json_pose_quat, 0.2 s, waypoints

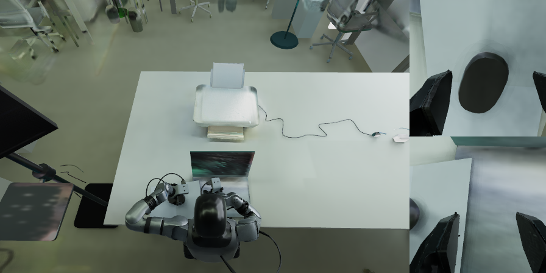R 221 15 86, 46 40 -79, 23 -91 -33, 52. L 186 172 99, 6 -35 -94, -98 -20 1, 76. Camera -92 21 1204, 51 2 -86, 3 -100 -1
{"right": {"position": [0.221, 0.015, 0.086], "rotation": [0.195, -0.943, -0.070, -0.260], "gripper": 0.052}, "left": {"position": [0.186, 0.172, 0.099], "rotation": [0.118, 0.762, -0.623, 0.135], "gripper": 0.076}}

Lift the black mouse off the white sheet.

{"right": {"position": [0.220, 0.023, 0.084], "rotation": [0.189, -0.947, -0.064, -0.252], "gripper": 0.053}, "left": {"position": [0.194, 0.185, 0.103], "rotation": [0.102, 0.748, -0.642, 0.134]}}
